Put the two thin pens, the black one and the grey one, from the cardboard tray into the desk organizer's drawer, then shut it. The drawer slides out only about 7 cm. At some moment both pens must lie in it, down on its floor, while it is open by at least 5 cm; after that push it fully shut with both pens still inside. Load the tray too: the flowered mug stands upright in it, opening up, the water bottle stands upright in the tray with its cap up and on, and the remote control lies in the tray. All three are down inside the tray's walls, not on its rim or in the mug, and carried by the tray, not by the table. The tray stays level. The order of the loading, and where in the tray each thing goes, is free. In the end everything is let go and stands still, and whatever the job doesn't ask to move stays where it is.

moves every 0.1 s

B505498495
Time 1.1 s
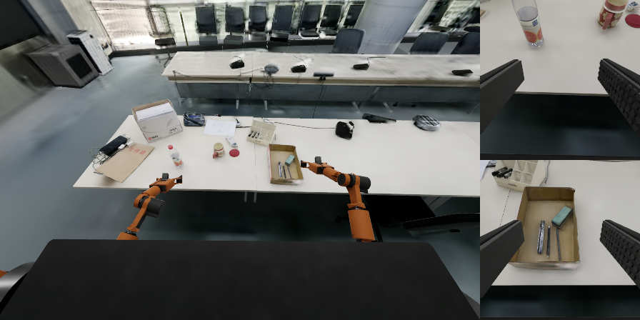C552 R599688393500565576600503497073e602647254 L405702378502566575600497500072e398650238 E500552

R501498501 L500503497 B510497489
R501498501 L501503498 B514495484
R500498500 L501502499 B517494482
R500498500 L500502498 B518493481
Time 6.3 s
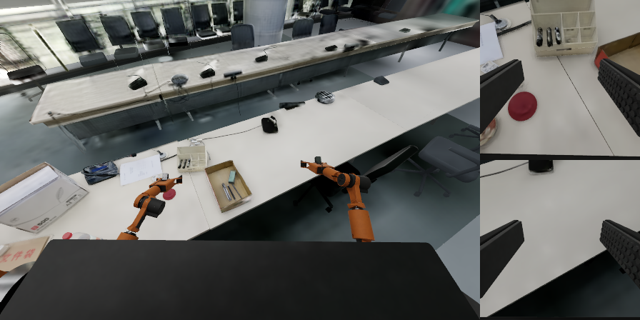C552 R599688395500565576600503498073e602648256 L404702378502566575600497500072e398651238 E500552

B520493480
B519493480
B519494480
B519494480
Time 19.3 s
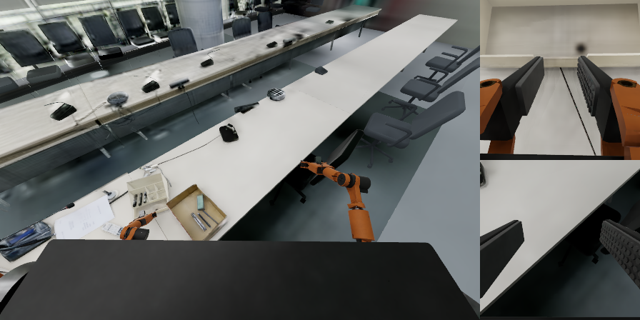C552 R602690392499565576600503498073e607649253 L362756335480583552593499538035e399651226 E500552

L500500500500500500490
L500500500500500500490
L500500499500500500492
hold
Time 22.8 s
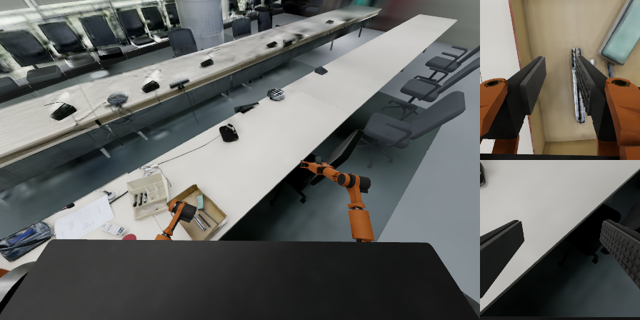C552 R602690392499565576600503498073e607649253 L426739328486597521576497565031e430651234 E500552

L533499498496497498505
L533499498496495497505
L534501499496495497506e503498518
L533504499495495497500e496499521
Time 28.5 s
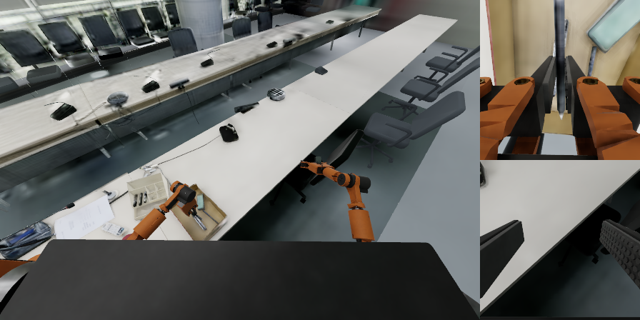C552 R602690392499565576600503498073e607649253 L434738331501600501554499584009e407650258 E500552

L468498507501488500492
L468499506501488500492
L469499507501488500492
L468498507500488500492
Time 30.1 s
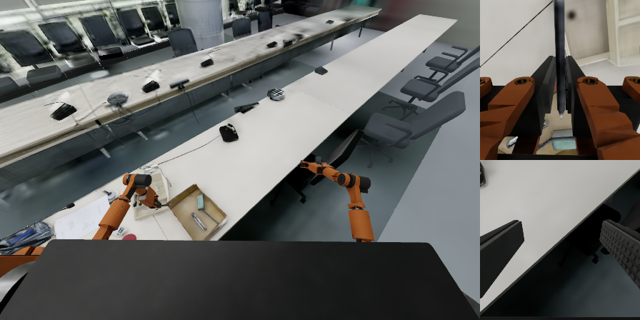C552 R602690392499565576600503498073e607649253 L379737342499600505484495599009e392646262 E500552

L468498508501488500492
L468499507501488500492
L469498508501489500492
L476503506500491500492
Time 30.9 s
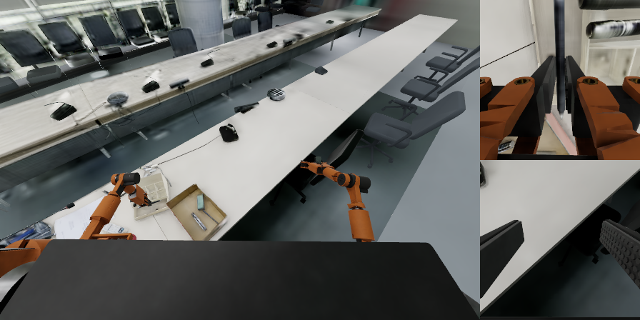C552 R602690392499565576600503498073e607649253 L363743347496599509463490592009e387643267 E500552

L500527501510500504492
L500526501509500503492
L497521506508500503492
L496519509507500503492e509503497
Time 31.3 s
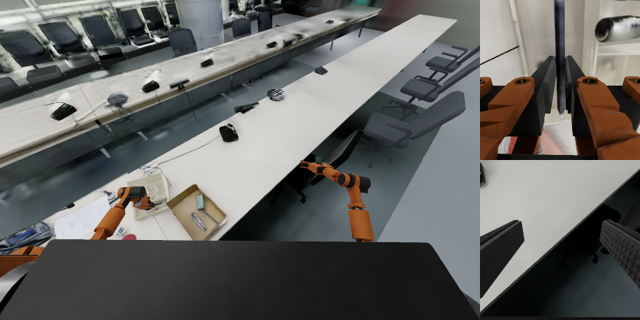C552 R602690392499565576600503498073e607649253 L362753348491597522464476590009e390646260 E500552

L497517509506500503492e508501500
L499514506504500501492
L499512502
L500506500500500500514
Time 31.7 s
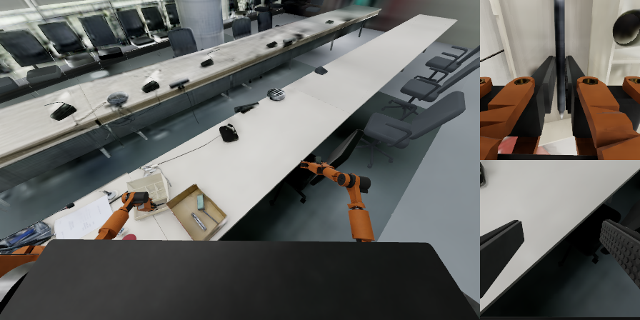C552 R602690392499565576600503498073e607649253 L362760349490596526464472589009e392646261 E500552

L500500501500500501510
L500500500500500500508
hold
hold
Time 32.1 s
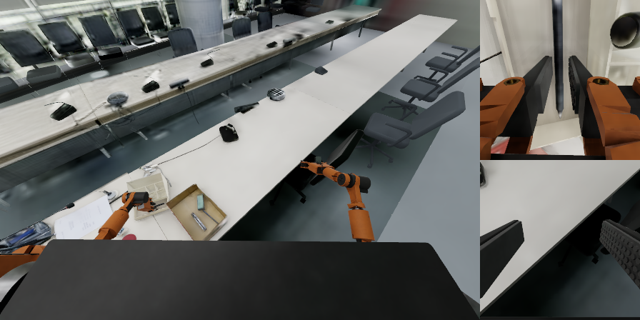C552 R602690392499565576600503498073e607649253 L361759350490596526464472589017e392646261 E500552

hold
L501489498498500500500
L501478496497500499500
L503469491492500496500
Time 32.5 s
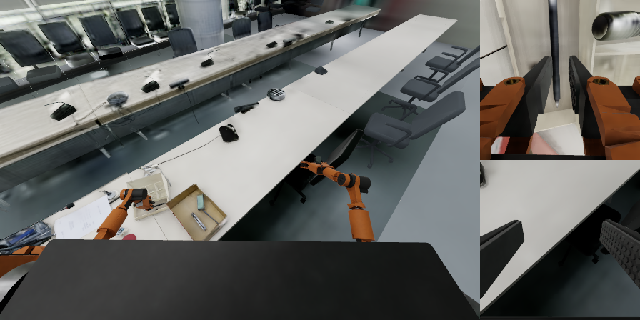C552 R602690392499565576600503499073e607649253 L362753348491597522464476590017e391646261 E500552

L505465486487500494500
L503462491488500495500
L501460500491500497500
L500478502495500498500
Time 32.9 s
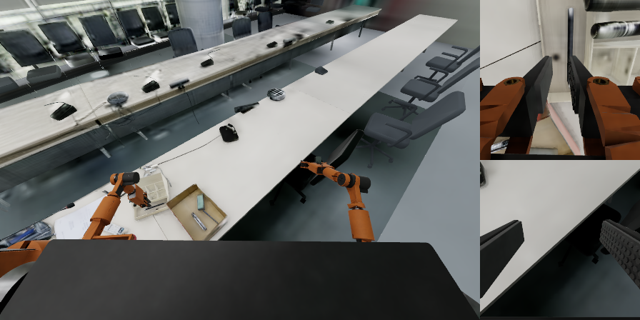C552 R602690392499565576600503498073e607649253 L363738346497600507463493593017e388643267 E500552

L499494502
hold
hold
hold
L514500497500505501500
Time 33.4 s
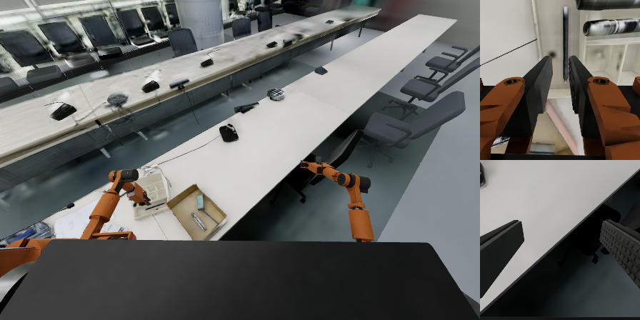C552 R602690392499565576600503499073e607649253 L364737346497600507464493593017e388642268 E500552

L527500496500509501500
L533501494499510501500
L532501495500510502500
L533501495500510502506
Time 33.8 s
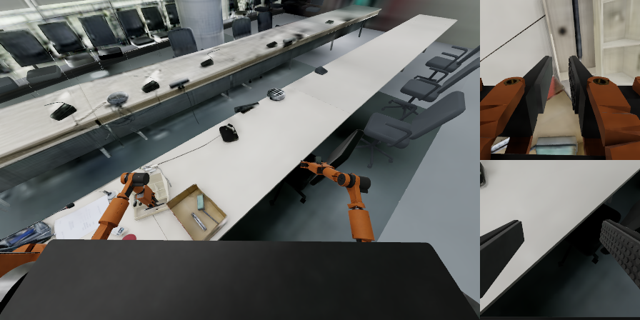C552 R602690392499565576600503498073e607649253 L377737344496600507478493597018e393646263 E500552

L533501494499510501506
L532500495499510501506
L531500495500510502500
L533501494500511502500
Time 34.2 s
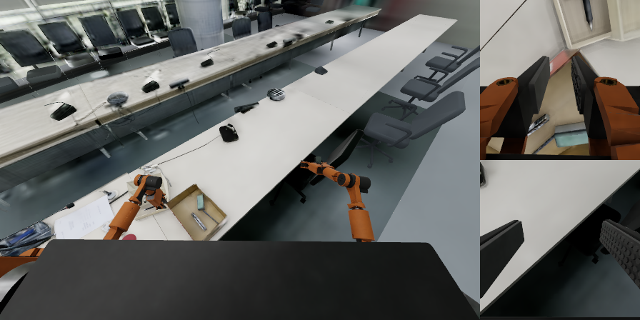C552 R602690392499565576600503498073e607649253 L391737342495600507494493600023e399648260 E500552

L533501493499511501500
L533501495499510501500
L532501496500510502500
L533500495500511502506
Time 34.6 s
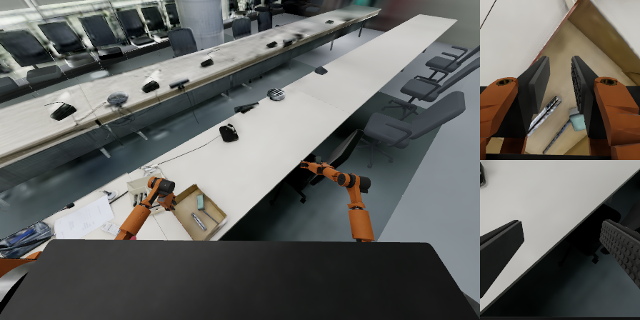C552 R602690392499565576600503498073e607649253 L405738340493600507510494599024e405649258 E500552

L532500495500510501506e517502495
L533501495499510501506e517502496
L533501495499510501500
L532500496500510501500
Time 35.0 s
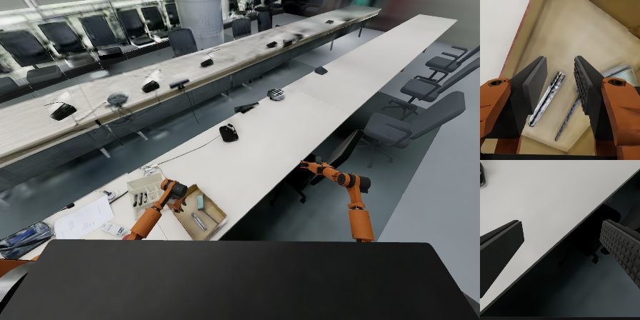C552 R602690392499565576600503498073e607649253 L420738338493599508526494597029e411650256 E500552

L533500494500511502500
L533500494500511502500
L532501495500510501500
L532501495499510501506e505499504
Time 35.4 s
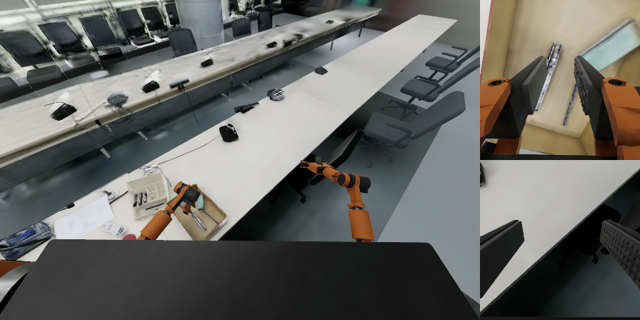C552 R602690392499565576600503498073e607649253 L434738336492599509541495591030e416650256 E500552

L533500495499510502506e504499506
L532500495500511502506
L532500496500511502500
L531504496499511502500
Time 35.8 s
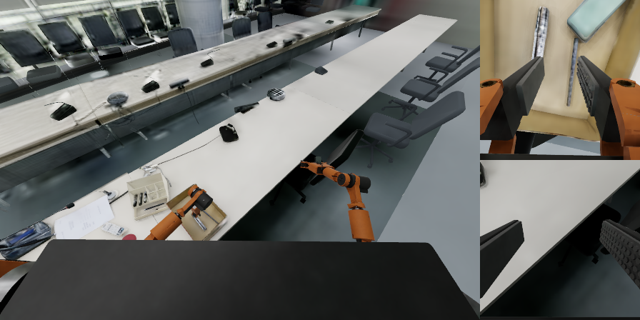C552 R602690392499565576600503498073e607649253 L447739333490599509555498584035e420650258 E500552

L529507496499512502500
L521514498500508501500e499497511
L511519500e494497512
L505517501
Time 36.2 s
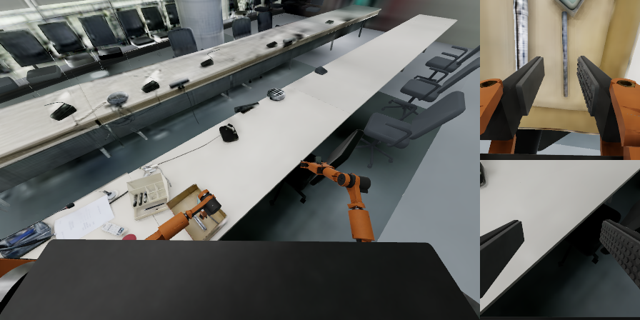C552 R602690392499565576600503498073e607649253 L455745332489599509563499578035e421649262 E500552

L503513501
L500511501
L499510501
L499507501e492498508
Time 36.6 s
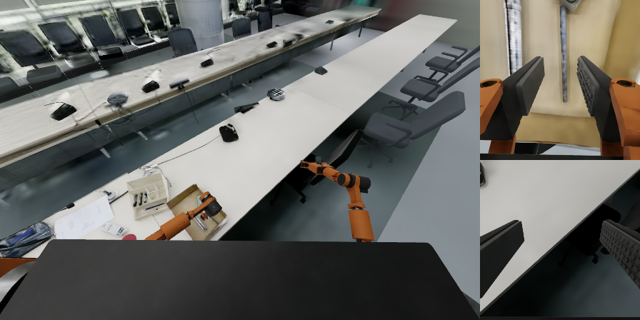C552 R602690392499565576600503499073e607649253 L456750332489599510563499578035e422648263 E500552

L499506501e490498509
L497505502
L498505501
L499505500
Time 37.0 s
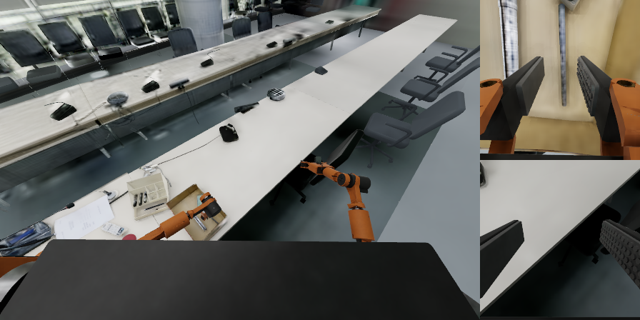C552 R602690392499565576600503499073e607649253 L455752333489599510563499578035e420647266 E500552

L500505500
L500503500e494498506
Le493499506
hold
